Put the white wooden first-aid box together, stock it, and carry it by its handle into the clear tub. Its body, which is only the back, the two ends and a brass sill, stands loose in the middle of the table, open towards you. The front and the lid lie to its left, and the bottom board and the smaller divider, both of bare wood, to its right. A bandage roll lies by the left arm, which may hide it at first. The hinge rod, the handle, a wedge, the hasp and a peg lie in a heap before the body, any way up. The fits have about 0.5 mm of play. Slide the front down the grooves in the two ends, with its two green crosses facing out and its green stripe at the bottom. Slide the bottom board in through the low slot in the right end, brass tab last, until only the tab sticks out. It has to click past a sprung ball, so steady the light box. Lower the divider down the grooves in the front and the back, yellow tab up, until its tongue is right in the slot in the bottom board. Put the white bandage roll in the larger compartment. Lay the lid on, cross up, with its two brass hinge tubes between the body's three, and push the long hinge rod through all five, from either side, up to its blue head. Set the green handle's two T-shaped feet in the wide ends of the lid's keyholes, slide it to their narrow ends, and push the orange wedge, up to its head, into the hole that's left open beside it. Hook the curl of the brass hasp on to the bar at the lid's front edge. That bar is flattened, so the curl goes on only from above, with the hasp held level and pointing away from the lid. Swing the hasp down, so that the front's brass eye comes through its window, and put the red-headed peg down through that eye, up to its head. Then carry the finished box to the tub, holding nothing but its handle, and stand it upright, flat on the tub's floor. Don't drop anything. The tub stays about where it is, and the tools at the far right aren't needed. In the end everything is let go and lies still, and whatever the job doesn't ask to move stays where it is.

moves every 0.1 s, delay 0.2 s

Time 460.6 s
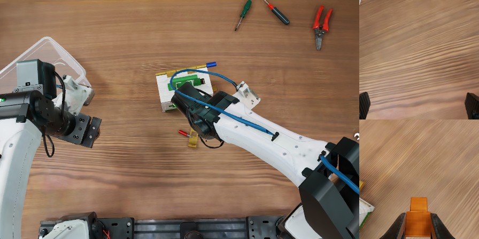C572 R540674313538585537563506423021 L442661295504598517596501471086

R482467519492505527500
R482473517491504526500
R482478518490504525500
R482483517488504525500
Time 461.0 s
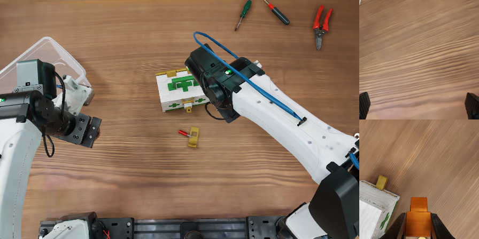C572 R537665319519595527554513417021 L442661295504598517596501471086

R482483517489504526500
R481484517490505526500
R481485517490505526500
R481488517490505526500
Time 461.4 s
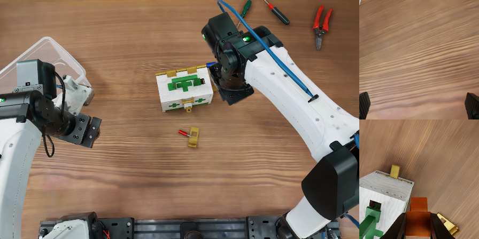C572 R534663324499599513544512411021 L442661295504598517596501471086

R481489518490505526500
R482491517490505527500
R481492518491506527500
R482494517491506527500
